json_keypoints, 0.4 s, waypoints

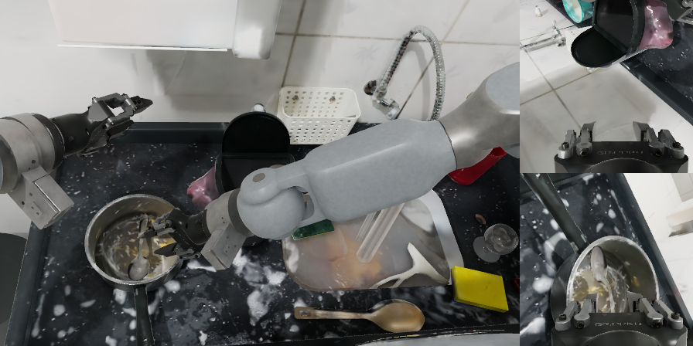R 364 255 90, 15 64 -75, 47 62 63, 38. L 470 261 330, 69 -53 -50, -10 61 -79, 50. Camera 22 191 853, 54 -17 -83, -9 -99 14
{"right": {"points": [345.3, 177.5, 180.1, 349.9, 236.7, 71.8, 377.5, 272.8, 108.3]}, "left": {"points": [387.8, 324.6, 389.9, 466.5, 282.1, 302.6, 473.7, 239.4, 358.2]}}

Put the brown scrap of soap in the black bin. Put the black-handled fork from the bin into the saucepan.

{"right": {"points": [336.4, 138.0, 257.3, 341.5, 197.6, 149.3, 368.8, 233.4, 185.9]}, "left": {"points": [387.8, 324.7, 389.8, 466.6, 282.0, 302.6, 473.6, 239.6, 357.9]}}
